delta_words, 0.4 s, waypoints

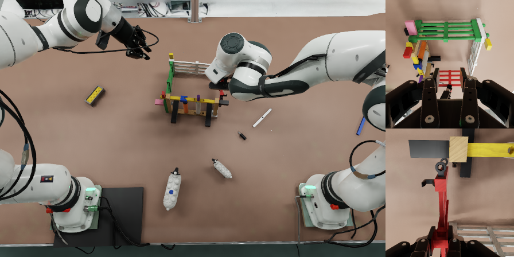R 134 895 567, 5 96 26, -100 3 7, 22. L -185 770 605, 52 85 -6, 11 0 99, 36. Camera 1055, 0 94 34, 100 0 0

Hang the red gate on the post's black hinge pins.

R left 14 down 8 away 5 cw 1 tipright 1 close 22 L right 0 tipaway 0 open 1
